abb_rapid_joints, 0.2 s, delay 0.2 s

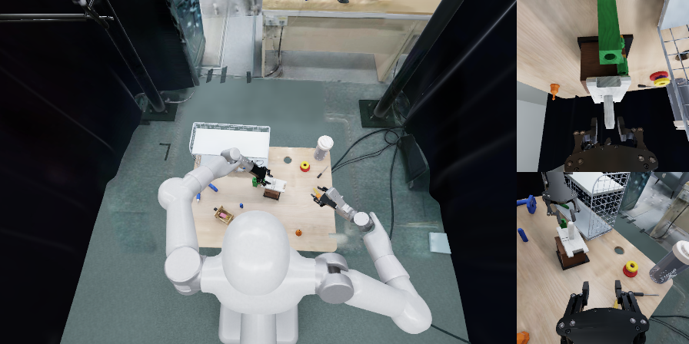R joints -35 63 5 -106 33 -5 28, 381 -268 208, 64 61 -47, 75 -64 19, 41. L joints -74 15 108 -48 128 7 58, 461 -36 164, -19 -70 -69, 97 -25 -1, 33. Camera -17 -4 1415, 38 2 -92, 3 -100 -1
T_ROB_R: MoveAbsJ [-35.4,63.1,4.7,-105.8,33.4,-5.3,27.7], vmax, fine, tool0;
T_ROB_R: g_MoveTo 41.2;
T_ROB_L: MoveAbsJ [-73.6,15.2,107.8,-48.0,127.9,7.1,58.2], vmax, fine, tool0;
T_ROB_L: g_MoveTo 33.0;

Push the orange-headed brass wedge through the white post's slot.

T_ROB_R: MoveAbsJ [-12.3,61.2,-12.7,-97.5,7.3,-23.0,32.9], vmax, fine, tool0;
T_ROB_R: g_MoveTo 40.5;
T_ROB_L: MoveAbsJ [-66.1,27.7,97.2,-57.4,111.4,13.1,53.6], vmax, fine, tool0;
T_ROB_L: g_MoveTo 33.4;
